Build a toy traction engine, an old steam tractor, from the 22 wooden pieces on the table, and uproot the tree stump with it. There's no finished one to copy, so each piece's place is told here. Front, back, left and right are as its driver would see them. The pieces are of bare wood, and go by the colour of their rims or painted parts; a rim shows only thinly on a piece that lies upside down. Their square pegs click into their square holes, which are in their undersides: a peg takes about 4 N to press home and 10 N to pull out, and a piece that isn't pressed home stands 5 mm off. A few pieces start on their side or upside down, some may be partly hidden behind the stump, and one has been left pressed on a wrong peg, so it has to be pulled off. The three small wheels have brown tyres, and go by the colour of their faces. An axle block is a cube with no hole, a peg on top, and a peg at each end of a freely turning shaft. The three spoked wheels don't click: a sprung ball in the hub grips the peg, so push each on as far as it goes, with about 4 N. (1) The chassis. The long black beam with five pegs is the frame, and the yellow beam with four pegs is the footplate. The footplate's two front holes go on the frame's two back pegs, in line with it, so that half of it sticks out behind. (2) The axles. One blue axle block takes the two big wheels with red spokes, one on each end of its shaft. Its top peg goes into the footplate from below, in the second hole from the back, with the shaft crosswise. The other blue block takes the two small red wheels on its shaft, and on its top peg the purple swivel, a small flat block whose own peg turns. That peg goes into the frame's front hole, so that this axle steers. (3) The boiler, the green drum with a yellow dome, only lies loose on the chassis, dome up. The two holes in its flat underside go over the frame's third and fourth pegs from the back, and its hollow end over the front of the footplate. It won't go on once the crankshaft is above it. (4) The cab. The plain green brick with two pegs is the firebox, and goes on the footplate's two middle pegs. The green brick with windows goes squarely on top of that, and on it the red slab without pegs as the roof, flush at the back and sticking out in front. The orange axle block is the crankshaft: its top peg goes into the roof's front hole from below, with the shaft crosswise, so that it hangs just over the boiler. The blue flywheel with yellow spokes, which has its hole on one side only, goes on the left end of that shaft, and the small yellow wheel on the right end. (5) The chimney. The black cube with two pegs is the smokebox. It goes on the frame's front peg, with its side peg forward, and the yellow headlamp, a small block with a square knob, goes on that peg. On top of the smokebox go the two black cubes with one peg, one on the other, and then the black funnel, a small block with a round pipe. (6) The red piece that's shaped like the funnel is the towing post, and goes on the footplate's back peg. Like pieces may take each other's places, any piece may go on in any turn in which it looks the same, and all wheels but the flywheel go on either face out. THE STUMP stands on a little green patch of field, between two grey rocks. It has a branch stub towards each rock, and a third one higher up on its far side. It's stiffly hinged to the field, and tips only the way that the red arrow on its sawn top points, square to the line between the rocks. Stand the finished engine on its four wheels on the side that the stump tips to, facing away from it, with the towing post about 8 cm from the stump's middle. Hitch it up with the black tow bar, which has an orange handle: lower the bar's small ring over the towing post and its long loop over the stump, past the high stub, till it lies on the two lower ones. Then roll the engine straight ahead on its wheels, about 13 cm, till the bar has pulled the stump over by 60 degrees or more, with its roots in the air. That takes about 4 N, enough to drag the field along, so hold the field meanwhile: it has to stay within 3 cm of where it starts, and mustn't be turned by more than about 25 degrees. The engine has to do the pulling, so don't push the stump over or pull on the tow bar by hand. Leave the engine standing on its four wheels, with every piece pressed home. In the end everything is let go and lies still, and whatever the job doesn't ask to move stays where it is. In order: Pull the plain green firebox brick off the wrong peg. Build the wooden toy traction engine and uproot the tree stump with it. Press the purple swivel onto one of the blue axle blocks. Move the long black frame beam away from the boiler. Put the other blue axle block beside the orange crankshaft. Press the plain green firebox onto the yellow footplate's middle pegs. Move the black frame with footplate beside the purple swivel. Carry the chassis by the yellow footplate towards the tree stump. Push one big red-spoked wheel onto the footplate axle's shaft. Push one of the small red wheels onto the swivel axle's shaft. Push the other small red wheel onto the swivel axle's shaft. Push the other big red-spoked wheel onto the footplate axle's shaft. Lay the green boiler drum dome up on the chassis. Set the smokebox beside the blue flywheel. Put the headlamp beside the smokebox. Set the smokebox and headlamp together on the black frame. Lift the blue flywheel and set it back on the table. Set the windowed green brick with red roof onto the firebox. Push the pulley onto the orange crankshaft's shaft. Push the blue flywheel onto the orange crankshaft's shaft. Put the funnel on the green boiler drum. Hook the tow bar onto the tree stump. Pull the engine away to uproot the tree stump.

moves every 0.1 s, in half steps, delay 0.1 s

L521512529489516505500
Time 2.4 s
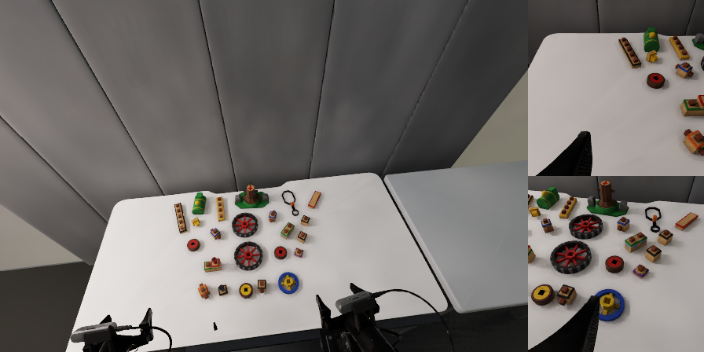C549 R546681303470546583595507530100 L408681291488548587599499514100

L539526558480534510500
L555538581468552520460
L564542590461562525460
L566544588458562530468
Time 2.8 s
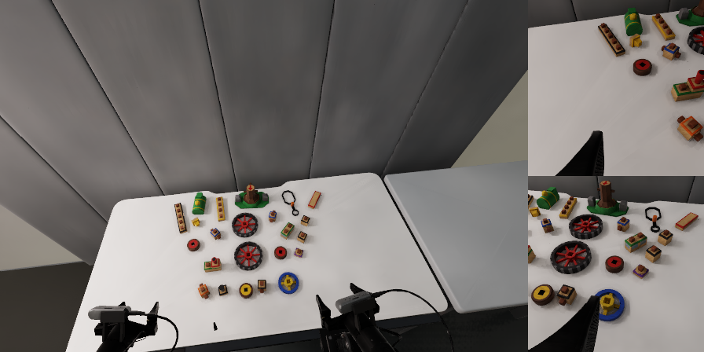C549 R546681303470546583595507530100 L414685299499559581600507496076

L565544584459562532487
L564538582463558534500
L560536580466558539500
L560542577465560540500
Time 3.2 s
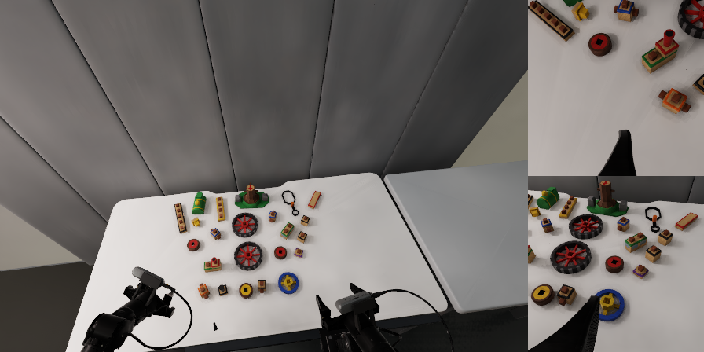C549 R546681303470546583595507530100 L424694311512579560589518458053

L559548576460560541500
L560556577459564539500
L559562576456564539500
L558572574455566540500
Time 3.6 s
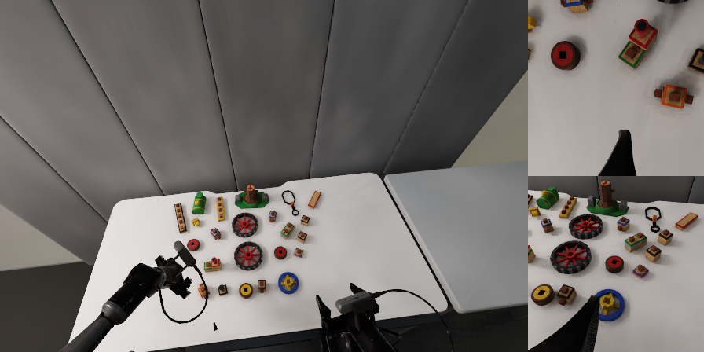C549 R546681303470546583595507530100 L434703325508593535564522427053

L558574574456564539500
L559586576457562536500
L559592579458560535500
L550588567468548528500
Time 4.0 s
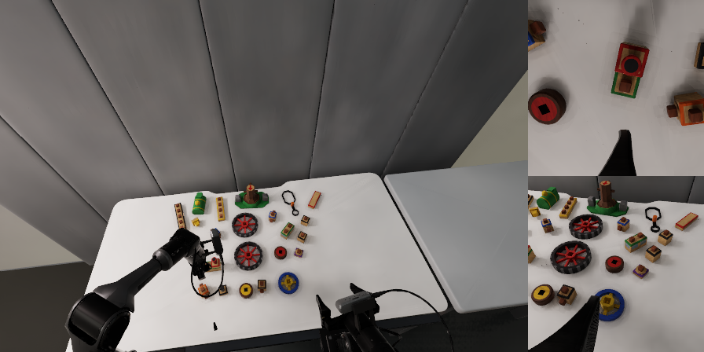C549 R546681303470546583595507530100 L444716339497599511531511406053

L541578554477536519500
L523548528487520512500
L510522510493510507500
L503506500495504503500
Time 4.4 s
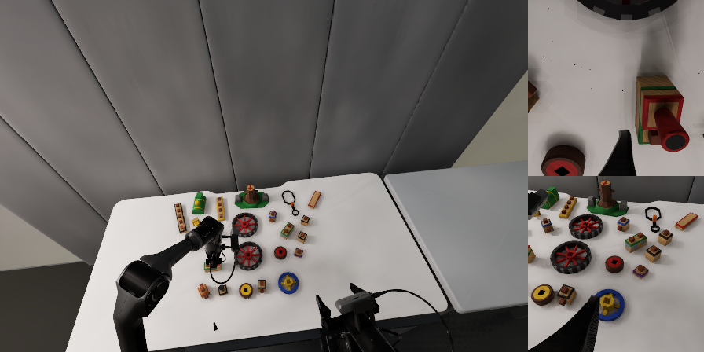C549 R546681303470546583595507530100 L450728347488599500512502401053

hold
hold
L499504496
L499504496
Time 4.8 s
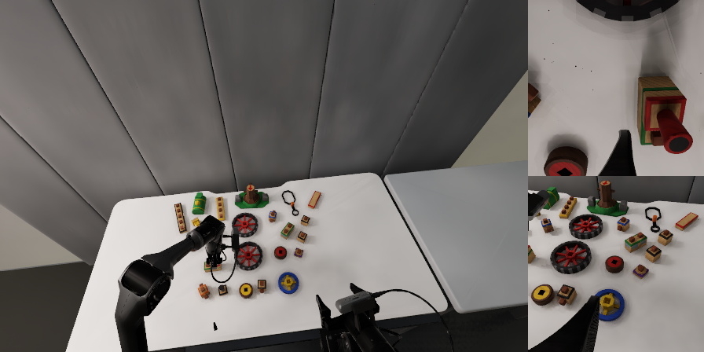C549 R546681303470546583595507530100 L450728347488599500511501401053

hold
hold
hold
hold
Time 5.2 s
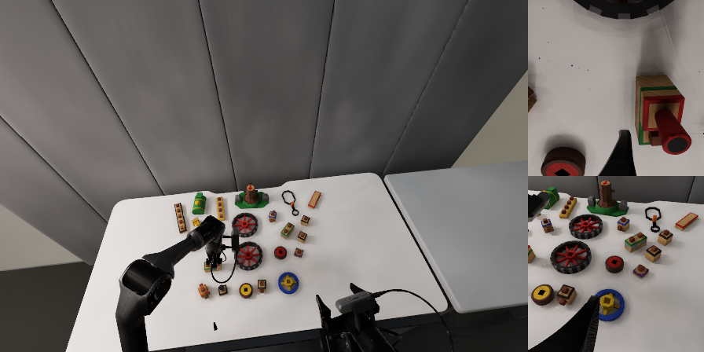C549 R546681303470546583595507530100 L450728347487599498511500401053

L497518500
L493536497502498499500
L492550499
L490560500
L488552501
L490542503
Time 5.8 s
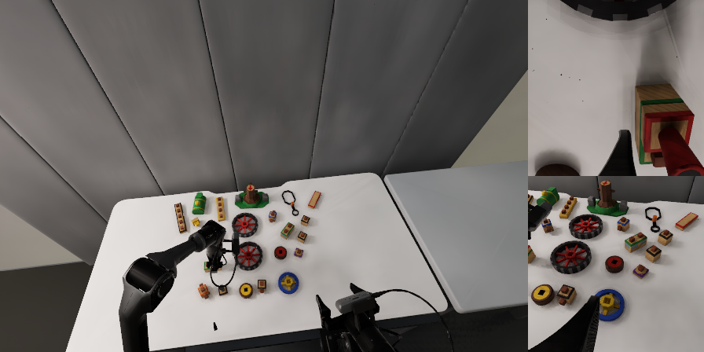C549 R546681303470546583595507530100 L449735346487599498510499401053

L491526501
L494516502
L493508500
L493506500
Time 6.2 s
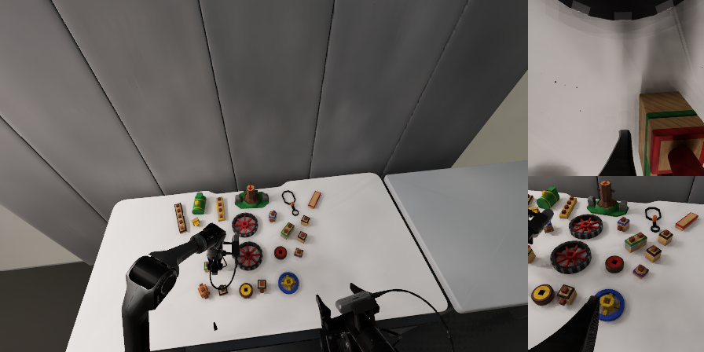C549 R546681303470546583595507530100 L449739346487599498510499400053

L493506500
L493506500
L494504499501496502460
L497502500500498500460
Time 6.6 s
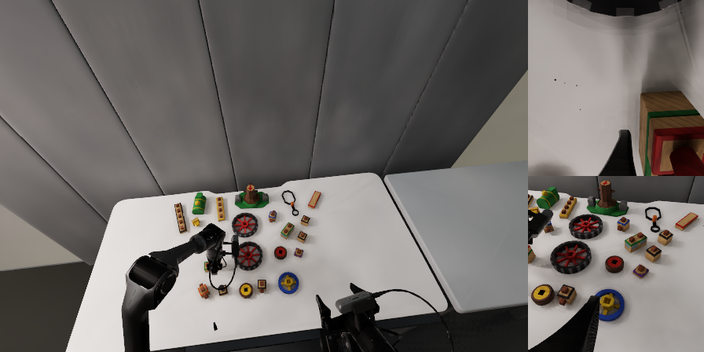C549 R546681303470546583595507530100 L449739346487599498511500401046

L498502501500500500461
L500502500500500500470
L500500500500500500470
L500500500500500500470
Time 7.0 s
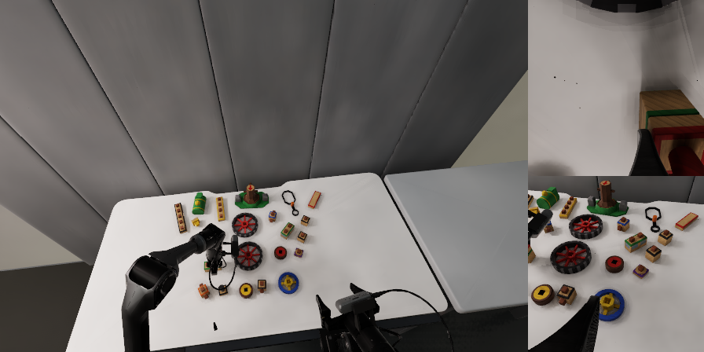C549 R546681303470546583595507530100 L448739346487599498512500401031

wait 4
R466502517500480500500 L502482499
R431502534502462499500 L503464498
R402502548501438492477 L520434480520524490490
R391498553505424487477 L538406468542548480490
R392494552509422479488 L550400464563570472490
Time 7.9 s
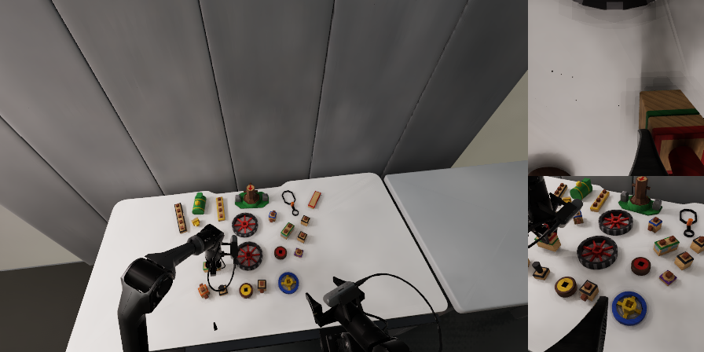C549 R535683308452549573585507552084 L449735344489599503507504400031

R393496549513426476500 L555408471576580465490
R393494547516430474500 L550418477582580466490
R394488548517430473500 L548424481585580464490
R395490546519426474500 L548426481578578461490
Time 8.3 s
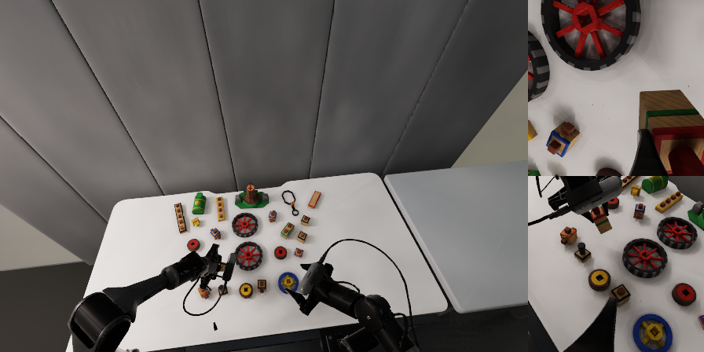C549 R517684314432556548554495584077 L454722337515590540471543414031

R394494544515422477500 L549426480573578461490
R388500543513420481500 L546422475565580461490
R383502539513418484500 L546418467559582463490
R380508539510430490500 L550410457562584463490
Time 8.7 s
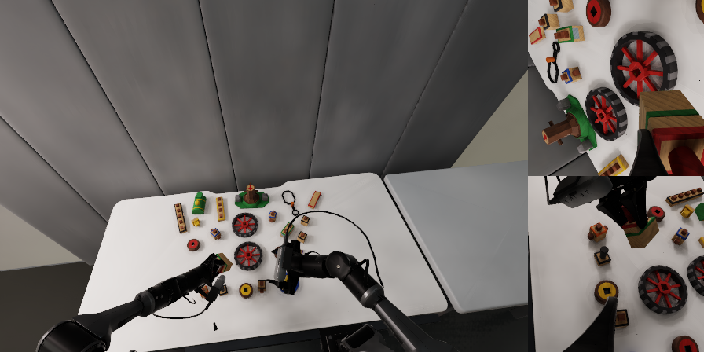C549 R500684323425563521513483598077 L459714334553564555454577455031

R380512539508444494500 L552402448567586462490
R410518522504468499500 L549402448561574469490
R439522511503486500500 L544408449552560473490
R470514502 L528440467530536484490
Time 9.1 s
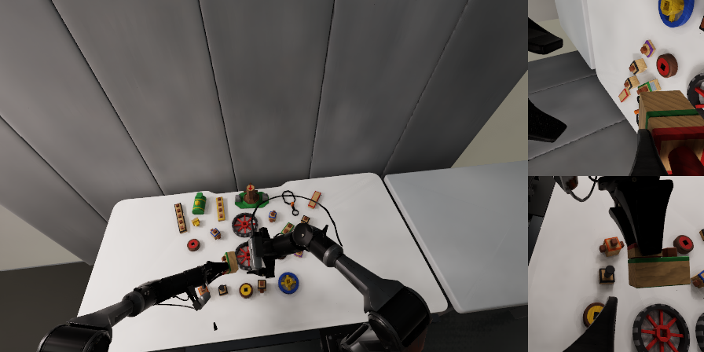C549 R483687329425566502485480597077 L466700326585535541461592502031

R483504507 L515464487517516490490
R490496507 L506480501509504496490
R492496506 L502486506506502498490
R493496505 L502486506
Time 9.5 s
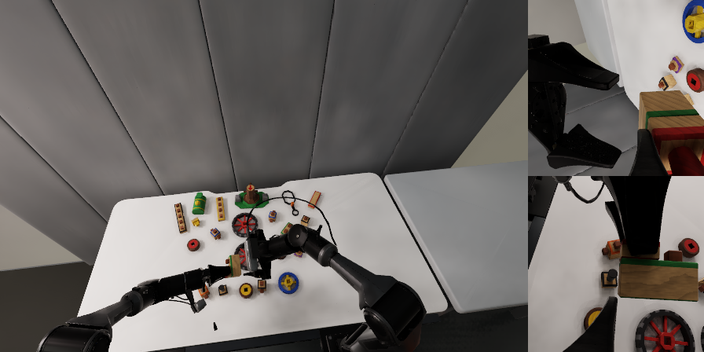C549 R481689328425566501484480597077 L469696323590527533467593514031

R495496506 L502486506
R496498505 L502488506
R497498502 L501492504
L501494502
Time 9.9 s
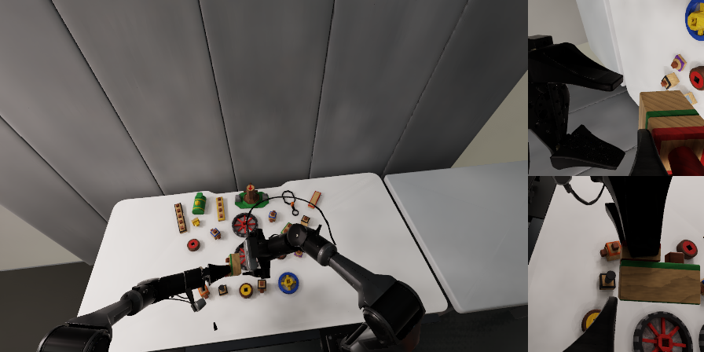C549 R480688329425566501484479596077 L469695323591526533467593515031

hold
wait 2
R488512497
R475522493498500501500
R464532494
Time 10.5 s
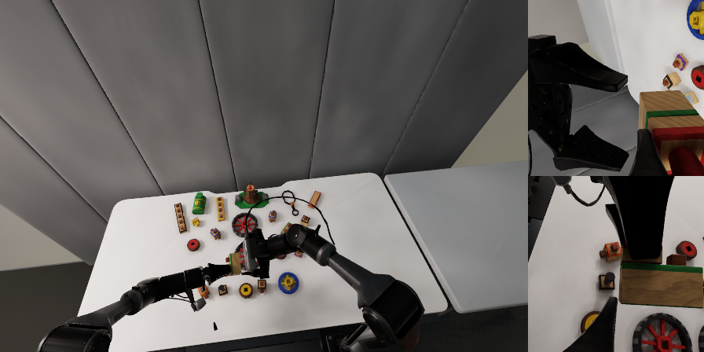C549 R479689329424565502484479596077 L469695323591526533468593515031

R461538493
R468534496
R476530497
R489518498
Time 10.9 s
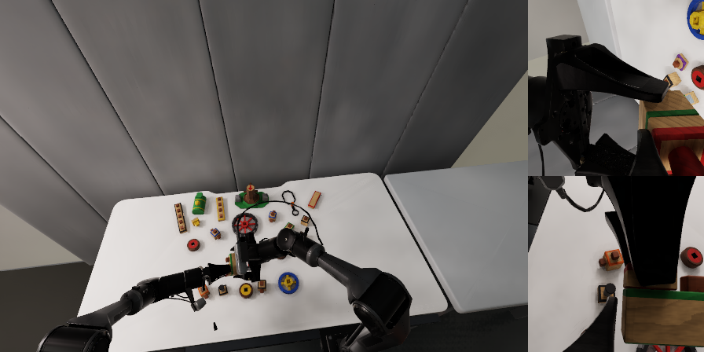C549 R472694328424565501484479596077 L469695323591526533468593515031

R496510498
R500504497
R500504497
R502504499
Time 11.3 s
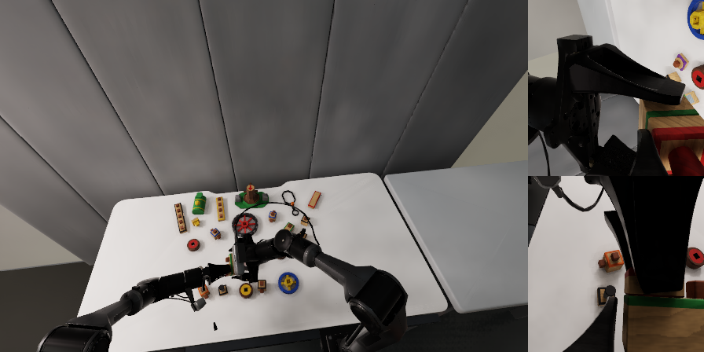C549 R471695328424565502484479597077 L469695323591526533468593515031

R503504498
R503502498499500498460
R502502499499502498460
R502502499499502498460
R503502500500502500460
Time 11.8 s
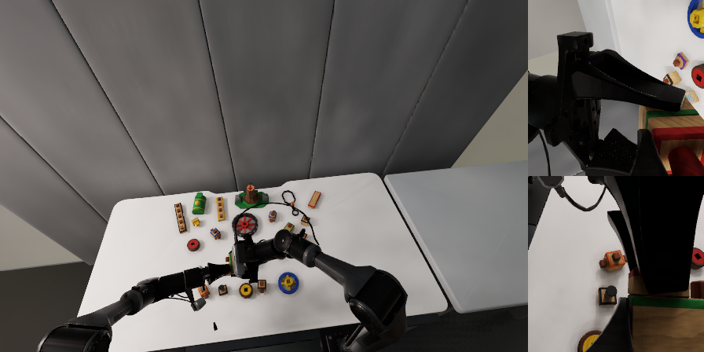C549 R471695328424565501484479597063 L469694324591526534468593515031

R503502500500502500460
hold
hold
hold
hold
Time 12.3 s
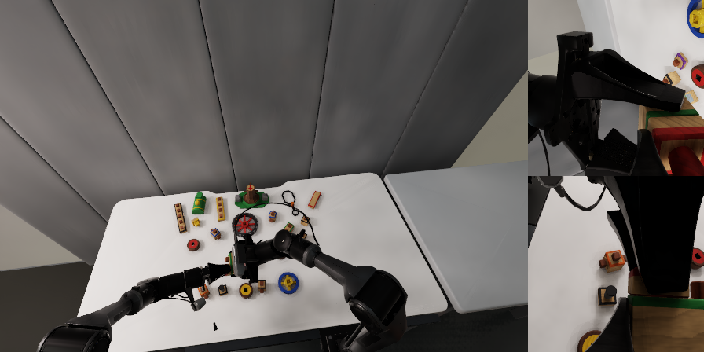C549 R471695328424565501484479596063 L469695324590526534467593515031

L494496499500498503490
L490494500
L487490499498496504490
L486486498
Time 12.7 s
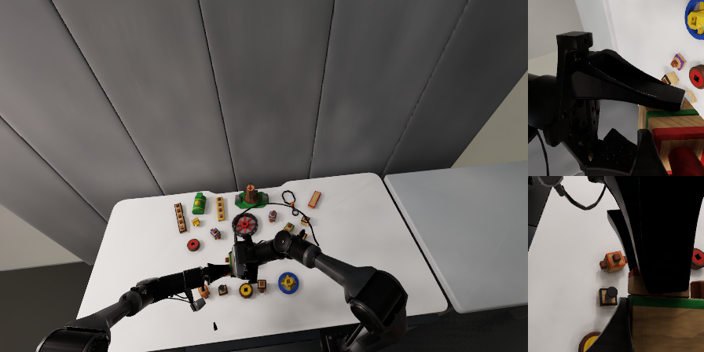C549 R471695327424565501484479597063 L469694323590527534466593515031

R504502502 L484484499501496504490
R506504505 L483484500501494504490
R507506507 L481482501501494504490
R510508510 L481482504501494504490
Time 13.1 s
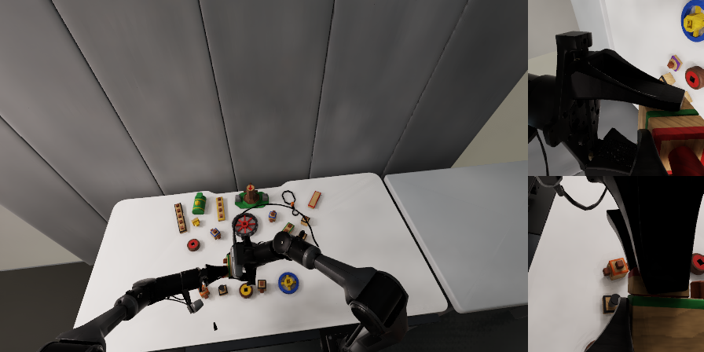C549 R469694326423563500485481597063 L467693322589530534464592513031

R512510513 L479480505502494503490
R514512517504500495490 L477480506502494503490
R516516518505500494490 L477478506504494502490
R505510507 L484478499504496502490
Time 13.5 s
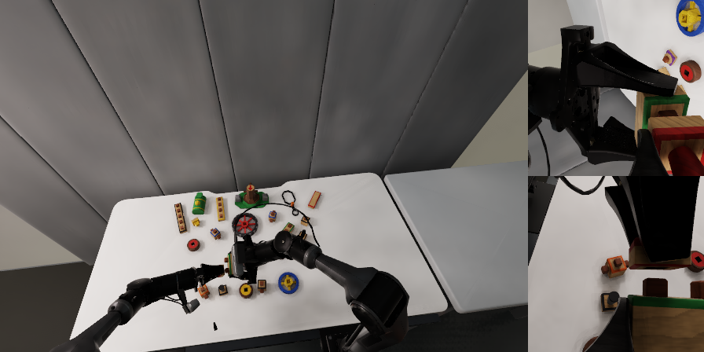C549 R471695327424565502486481597063 L464690322588532537462592512031

R492498496 L482486496
R491492494 L479490495
R492492496 L483496497
R493492497 L492498499
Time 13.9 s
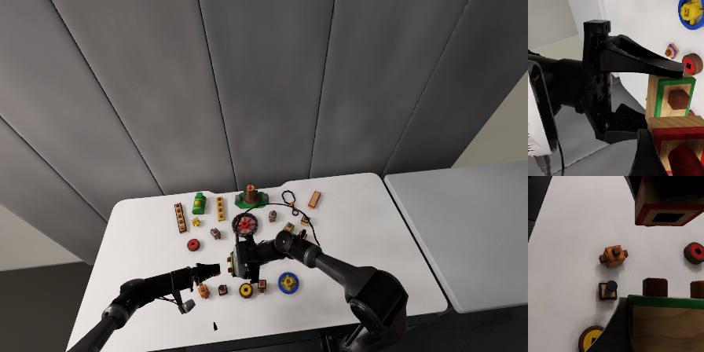C549 R472697328425566502485479597063 L461687321587531538461591513031

R493492497 L496500501
R494492499
R494494499
R497496500
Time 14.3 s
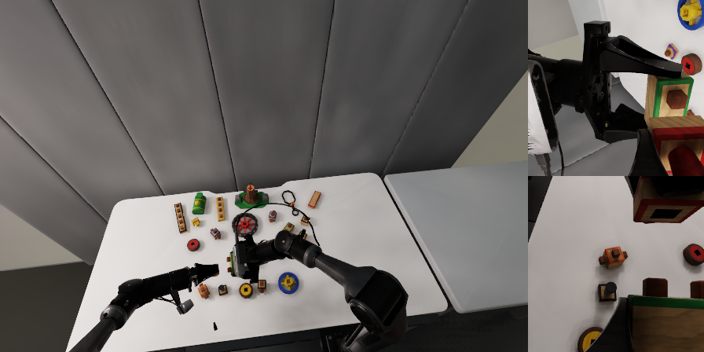C549 R472696328425566502485479597063 L461687321587531538461591513031

hold
hold
hold
L470522519502486506490
L440542540505472511490
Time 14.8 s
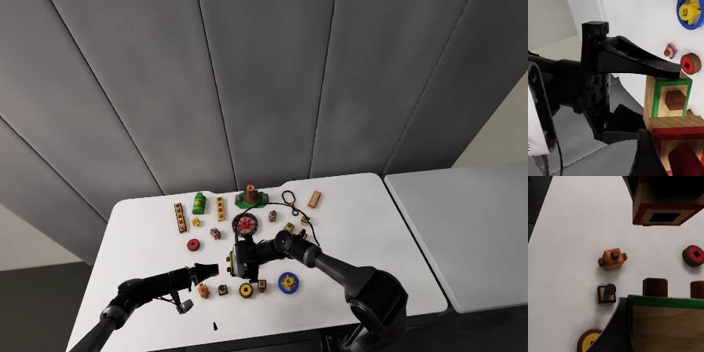C549 R471696328424565502485479597063 L460687321587532539461591513031

L404566561511448522490
L380584576510428532490
L363592583500412537490
L354594585487406541490
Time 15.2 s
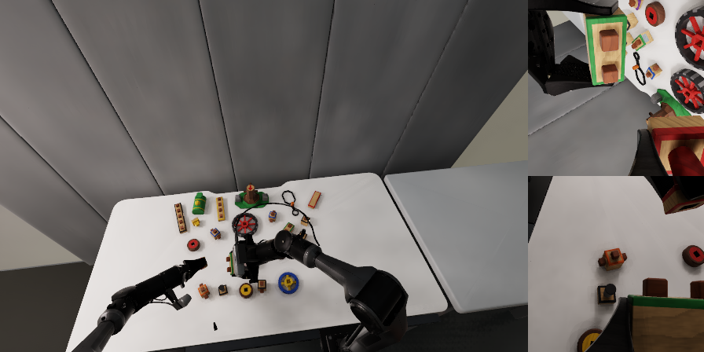C549 R471696328424565502485479597063 L446695331568537563448585507031

L352596578465406537490
L353598570446408534490
L368592562431414527490
L383586554424418525490
